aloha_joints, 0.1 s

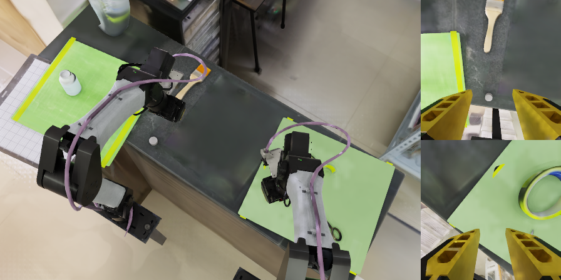R joints 22 93 59 -53 -2 -28, 262 -117 73, 4 5 -100, 77 -64 0, 40. L joints 8 83 58 -49 0 2, 297 269 114, 26 3 -96, 10 -99 -1, 66. Camera -19 -69 1009, 31 18 -93, 51 -86 0
[0.135, 1.454, 1.014, -0.861, 0.004, 0.033, 0.70, 0.388, 1.624, 1.038, -0.926, -0.034, -0.485, 0.42]

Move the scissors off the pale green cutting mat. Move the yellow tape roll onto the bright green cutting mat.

[0.001, 1.464, 1.022, -0.829, -0.013, -0.016, 0.64, 0.253, 1.574, 0.997, -0.958, -0.030, -0.645, 0.40]
